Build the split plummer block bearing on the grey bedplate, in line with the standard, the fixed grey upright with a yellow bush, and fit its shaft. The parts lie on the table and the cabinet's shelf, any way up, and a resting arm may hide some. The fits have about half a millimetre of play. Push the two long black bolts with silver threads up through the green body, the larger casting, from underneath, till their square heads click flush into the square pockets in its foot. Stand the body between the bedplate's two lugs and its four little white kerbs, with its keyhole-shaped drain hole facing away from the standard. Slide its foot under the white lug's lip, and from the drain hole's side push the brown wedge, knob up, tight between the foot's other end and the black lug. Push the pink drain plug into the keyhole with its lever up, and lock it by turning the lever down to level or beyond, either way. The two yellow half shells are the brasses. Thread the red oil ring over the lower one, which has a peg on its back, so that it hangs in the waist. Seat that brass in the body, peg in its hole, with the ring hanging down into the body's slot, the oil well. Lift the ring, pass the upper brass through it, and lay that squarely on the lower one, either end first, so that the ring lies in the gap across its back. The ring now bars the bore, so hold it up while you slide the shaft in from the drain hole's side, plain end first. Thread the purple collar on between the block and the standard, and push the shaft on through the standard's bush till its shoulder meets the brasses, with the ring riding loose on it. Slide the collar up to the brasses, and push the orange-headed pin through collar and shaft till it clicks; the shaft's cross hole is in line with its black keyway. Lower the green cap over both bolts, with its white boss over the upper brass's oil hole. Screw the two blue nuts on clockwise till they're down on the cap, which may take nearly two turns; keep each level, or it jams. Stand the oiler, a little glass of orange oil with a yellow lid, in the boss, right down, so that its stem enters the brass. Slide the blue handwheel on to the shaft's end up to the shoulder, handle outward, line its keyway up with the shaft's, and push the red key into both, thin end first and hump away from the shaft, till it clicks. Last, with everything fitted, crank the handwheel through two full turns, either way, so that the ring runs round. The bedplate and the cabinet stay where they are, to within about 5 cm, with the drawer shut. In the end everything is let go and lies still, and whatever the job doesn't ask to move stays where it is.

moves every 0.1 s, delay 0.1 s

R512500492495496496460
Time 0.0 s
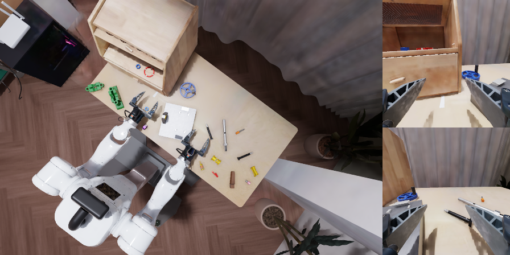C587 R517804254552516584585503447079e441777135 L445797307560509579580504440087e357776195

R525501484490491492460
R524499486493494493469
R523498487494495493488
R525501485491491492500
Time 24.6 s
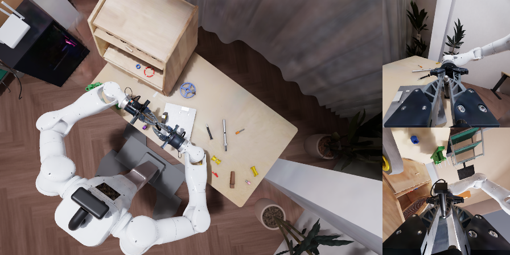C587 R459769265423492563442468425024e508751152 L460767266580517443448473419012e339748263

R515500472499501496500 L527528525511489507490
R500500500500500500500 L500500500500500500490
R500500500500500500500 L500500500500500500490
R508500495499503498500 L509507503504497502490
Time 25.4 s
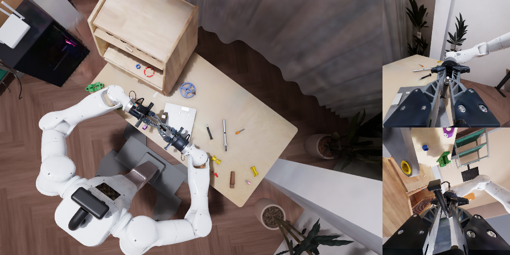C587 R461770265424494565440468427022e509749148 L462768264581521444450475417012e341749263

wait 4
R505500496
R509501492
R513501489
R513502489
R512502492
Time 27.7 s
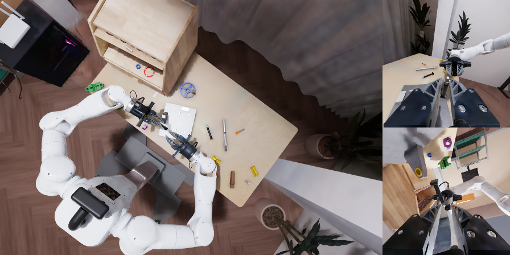C587 R475772251426498567436469429022e511742138 L468773268583527452458475413012e344750264

R518507477498503496500 L523518511505492506490
R519508474497504495500 L525520512505492507490
R518508475497504496500 L524518511504493506490
R518508475497504496500 L524519511505492506490
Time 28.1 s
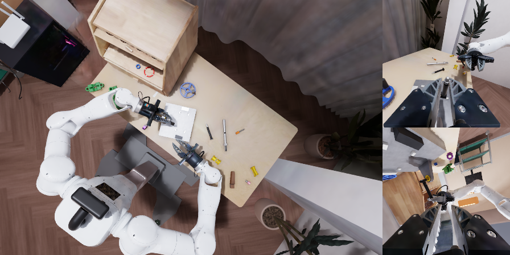C587 R483775241430505571431471434022e512735130 L478781274585539465472478407012e350753264

R518509474497504495500 L524520512505491506490
R517508477497504495500 L522517509504493505490
R509505487498502498500 L513510505502496504490
R507504489499502498500 L511508504502497503490
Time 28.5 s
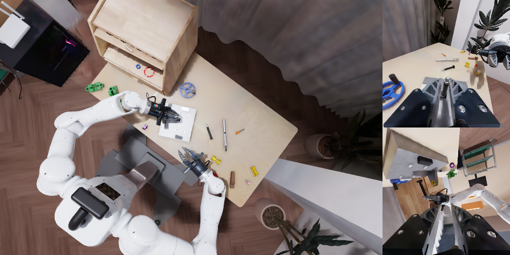C587 R489778234434511574426473438022e512728124 L485786277585546476482481403012e356755264

R509504488499502498500 L512509506503496503490
R509505488498502498500 L512509504502496503490
R506504490 L510507504502497502490
R505503492499501499500 L508506503501498502490
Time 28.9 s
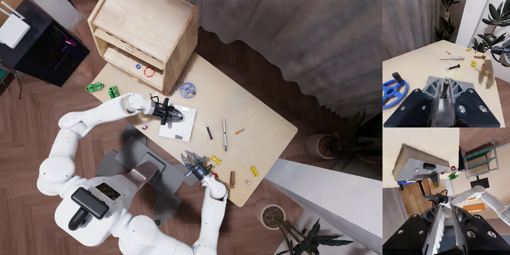C587 R492779229436514575424474440022e512725122 L489790280585550482488484402012e360756264

R505503493 L507506502501498502490
R505503493499501499500 L507505502
R504503493498501499500 L506505501501499501490
R504503494 L506505502502498502490
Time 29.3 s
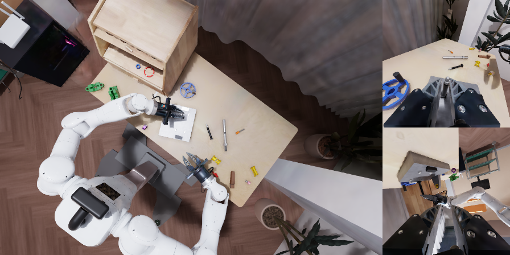C587 R494780227437516576423474442022e512723121 L491792281584552485492485401012e362757264

R502502496499501499500 L506504501
R501502497 L504501500
hold
hold
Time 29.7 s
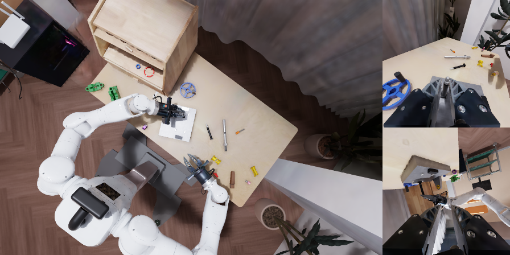C587 R495780226438517576422474443022e512722120 L492792281584553486492486401012e363757264

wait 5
L500503500
L500506500
L499507500
L499507499
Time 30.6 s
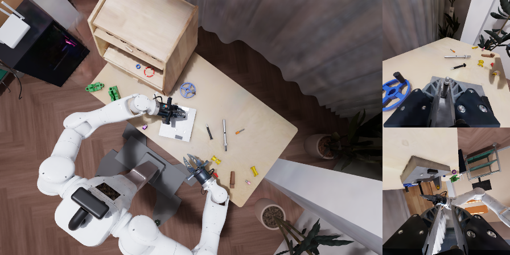C587 R495781226438517576422474442022e512722120 L492794282584553486492486401012e364757263

L499506499
L499504499
hold
hold
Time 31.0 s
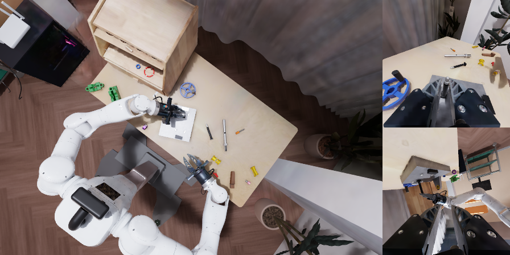C587 R495781226438517576422474442022e512722120 L492795281584553486492486401013e364758263

hold
L500501500500500500514
L500501500500500500514
L500501500500500500511
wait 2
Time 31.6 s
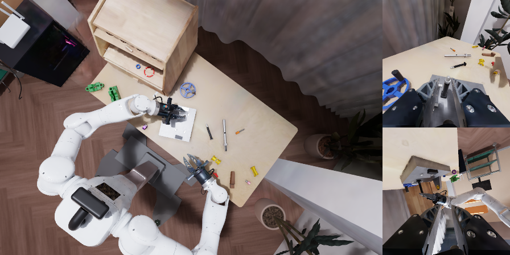C587 R495781226438517576422474442022e512722120 L492795281584553486492486401025e362757263

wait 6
L490494501
L480488503
L471488510502500500500
L468490512505502500500
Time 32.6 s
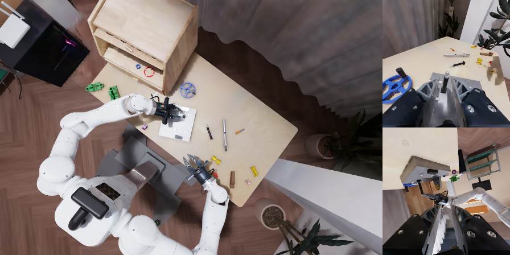C587 R495781226438517576422474442022e512722120 L483792283584553486491488401025e356755264

L477494509504501500500
L478496510505502499500
L472499513508503499500
L466501519509503500500
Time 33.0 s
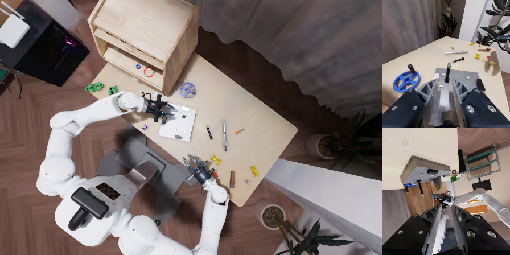C587 R495781226438517576422474442022e512722120 L474791287584553488488496401025e348752264

L480499509505502500500
L479499511505501500500
L472499512508503500500
L468500517508503500500
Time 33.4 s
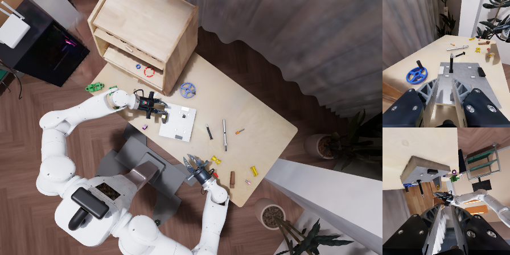C587 R495781226438517576422474442022e512722120 L462792292583554489483506402025e339747264

L480499510505502500500
L483500510504501500500
L483499508505501499500
L483500509505501500500
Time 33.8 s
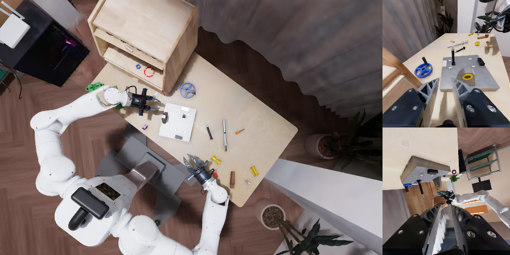C587 R495781226438517576422474442022e512722120 L455792295583554490481512403025e334743264

L488499507503501500500
L490498506503501500500
L491499506
L492499505e496500497
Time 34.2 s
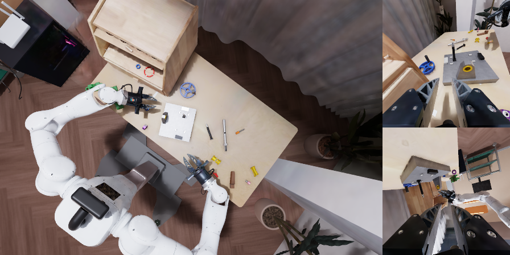C587 R495781226438517576422474442022e512722120 L451792297583555491479516404025e331741263

L492499505502500500500
L493499505
L493499505502500500500
L496498504
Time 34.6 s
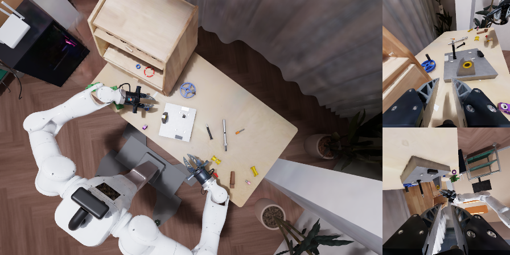C587 R495781226438517576422474442022e512722120 L449792298583555492478518404025e330740262

L498498503
L499499502
L499499502
L499499502
L499499502
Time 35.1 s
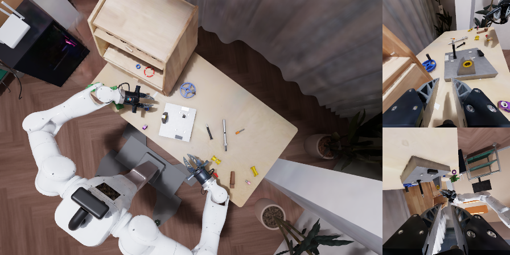C587 R495781226438517576422474442022e512722120 L448792299583555492479518404025e329740262

hold
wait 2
Re504494506
Re508488510
Re509486513
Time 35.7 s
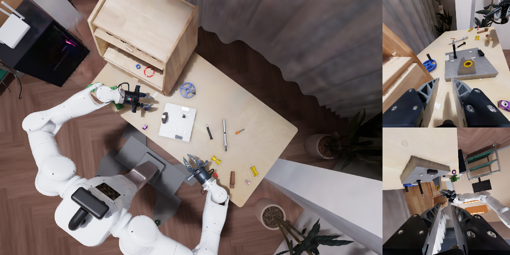C587 R494782225437517576423473442022e513720122 L448792299583555492479519404025e329740262

R502498502e509485514
R505495503e510482516
R506493504503502500500e512476522
R507493504503502499500e515468530
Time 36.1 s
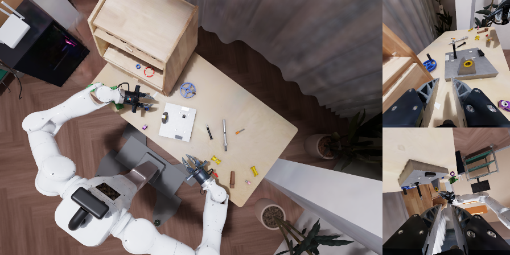C587 R492782225436517575424472441022e516717126 L448792299583555492479519404025e329740262

R509494502502502499500e516462537
R511494501502502498500e514463534
R514494500501503497500e512465529
R517495498501503496500e510467524
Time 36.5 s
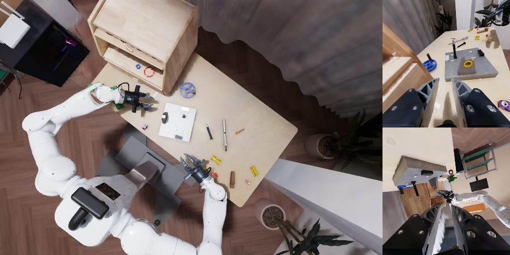C587 R490782227434514574426471440022e518714130 L448792299583555492479519404025e329740262

R519495497500504496500e507470518
R520495497500504496500e505474513
R520494498500504496500
R518494499501504496500
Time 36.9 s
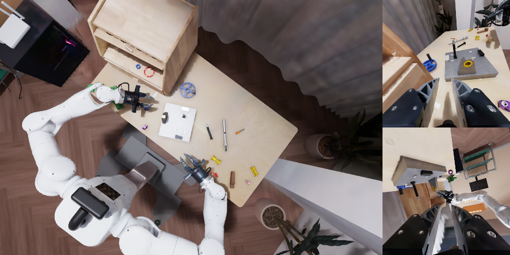C587 R491782226435516574425471440022e519711134 L448792299583555492479519404025e329740262

R515494501502504497500e501487504
R512494500502503498500e502488506
R512494500501503498500
R514494501501503498500
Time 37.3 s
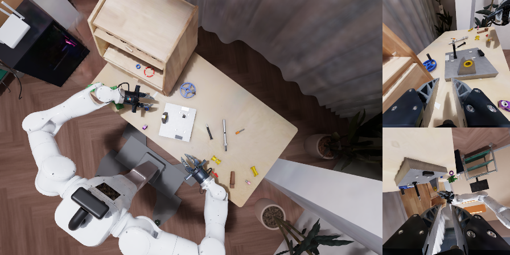C587 R492782226436517575424472441022e520709135 L448792299583555492479519404025e329740262

R513493502502503498500
R510495501502502498500
R506497500
R504498501
